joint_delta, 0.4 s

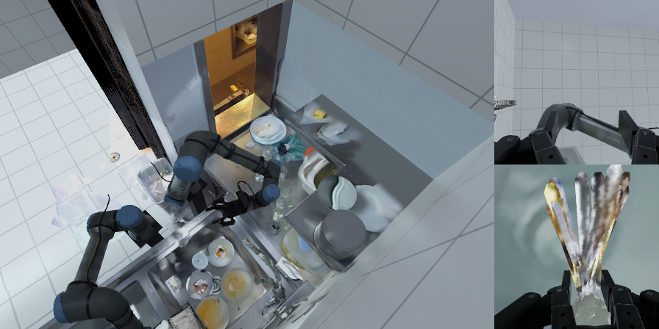R joints -131 -159 -90 -32 99 57, 384 -629 44, -5 25 -97, -98 15 9, 31. L joints -61 -111 -97 -177 54 -165, 368 56 747, -35 -87 34, -93 38 -1, 62. Camera 755 -151 1900, -33 39 -86, 75 66 1

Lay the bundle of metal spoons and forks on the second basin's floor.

R500480513507500500469
